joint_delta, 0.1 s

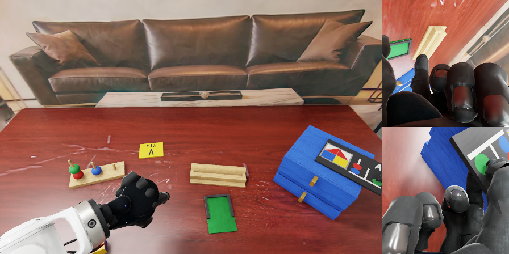R joints -35 -29 13 -36 58 32 46, 485 -494 137, 47 88 0, 1 -1 100, 3, tips -42 -149 165, -19 -155 152, -30 -151 102, -14 -149 95, -3 -130 70. L joints 102 -62 -76 -116 102 -28 0, 408 86 127, 22 -25 -94, 77 -55 33, 40, tips -33 131 203, -15 171 193, -1 133 118, 2 131 100, 14 126 83. Camera 165 -9 616, 73 1 -68, 1 -100 0

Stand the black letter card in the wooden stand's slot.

R508516502476498514498497r500500500 L500500500500500500500487t504503499i503496498m500500500l500500500
